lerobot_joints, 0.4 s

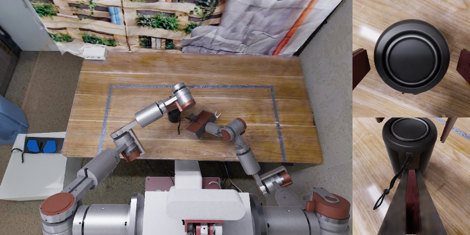R joints 123 -89 -118 -89 31 69 -16, 508 1 109, 51 58 -64, 75 -66 1, 0. L joints -136 -107 149 -66 -23 103 -86, 565 69 115, 13 6 -99, 42 -91 0, 84. Camera 27 60 1254, 39 0 -92, 1 -100 0
{"right_j1.pos": 123.4, "right_j2.pos": -88.7, "right_j3.pos": -118.2, "right_j4.pos": -89.4, "right_j5.pos": 31.4, "right_j6.pos": 69.4, "right_j7.pos": -15.6, "right_grip.pos": 0, "left_j1.pos": -136.1, "left_j2.pos": -107.2, "left_j3.pos": 148.5, "left_j4.pos": -65.6, "left_j5.pos": -22.7, "left_j6.pos": 102.7, "left_j7.pos": -85.7, "left_grip.pos": 100}

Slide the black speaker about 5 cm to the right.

{"right_j1.pos": 123.4, "right_j2.pos": -89.2, "right_j3.pos": -119.0, "right_j4.pos": -86.8, "right_j5.pos": 31.2, "right_j6.pos": 66.9, "right_j7.pos": -16.3, "right_grip.pos": 0, "left_j1.pos": -135.5, "left_j2.pos": -107.3, "left_j3.pos": 148.9, "left_j4.pos": -64.5, "left_j5.pos": -22.3, "left_j6.pos": 101.5, "left_j7.pos": -85.6, "left_grip.pos": 100}
